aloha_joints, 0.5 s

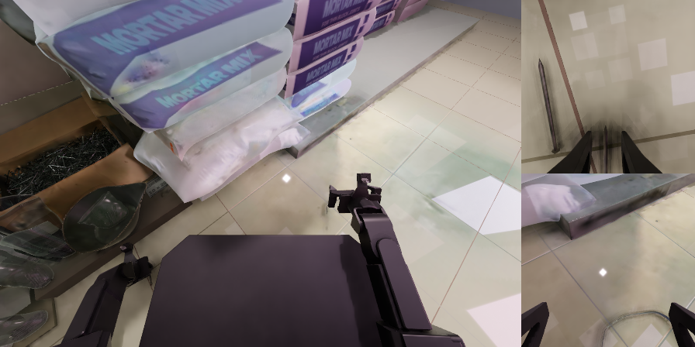R joints 20 8 -3 -109 -1 -1 31, 453 -267 263, 85 -8 -52, -2 -99 13, 99. L joints -22 -21 22 62 29 -7 -44, 213 480 14, 12 6 -99, 47 -88 1, 23. Torso joints 329. Base. Camera 220 23 770, 50 0 -87, 0 -100 0
[-0.379, -0.359, 0.376, 1.074, 0.504, -0.120, -0.774, 0.23, 0.340, 0.147, -0.048, -1.901, -0.022, -0.021, 0.549, 0.99, 0.329, 0.000, 0.000, 0.000]

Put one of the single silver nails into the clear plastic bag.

[-0.379, -0.359, 0.378, 1.071, 0.504, -0.121, -0.765, 0.00, 0.340, 0.147, -0.048, -1.901, -0.022, -0.021, 0.549, 0.99, 0.329, 0.000, 0.000, 0.000]
